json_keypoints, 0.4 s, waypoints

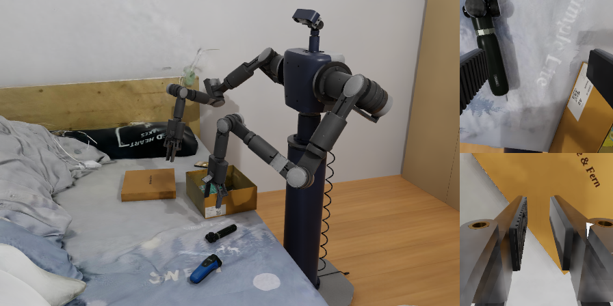R 563 -363 144, 24 7 -97, 68 -73 11, 18. L 512 165 140, 10 -15 -98, 29 -94 18, 73. Camera 982 1679 926, -32 -88 -34, -94 34 0
{"right": {"points": [534.0, -371.6, 260.0, 550.2, -349.0, 141.7, 576.0, -376.6, 146.1]}, "left": {"points": [500.0, 184.0, 258.0, 525.8, 122.0, 148.3, 498.7, 208.8, 131.8]}}

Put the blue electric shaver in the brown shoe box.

{"right": {"points": [598.6, -498.7, 215.7, 621.2, -479.6, 97.7, 655.8, -494.7, 108.4]}, "left": {"points": [552.9, 304.3, 215.6, 586.6, 258.4, 99.9, 542.1, 341.8, 92.7]}}
